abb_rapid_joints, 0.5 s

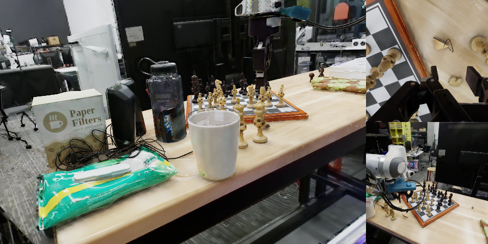R joints 10 -29 1 -151 1 124 -23, 379 77 142, 2 0 -100, -56 83 -1, 43. Camera -72 584 266, 83 -46 -33, -51 -85 -9
MoveAbsJ [10.1,-29.1,1.4,-150.7,0.7,124.3,-23.0], vmax, fine, tool0;
g_MoveTo 42.9;

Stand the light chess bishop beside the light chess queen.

MoveAbsJ [7.1,-19.3,-4.1,-142.5,-1.3,124.5,-31.4], vmax, fine, tool0;
g_MoveTo 42.1;
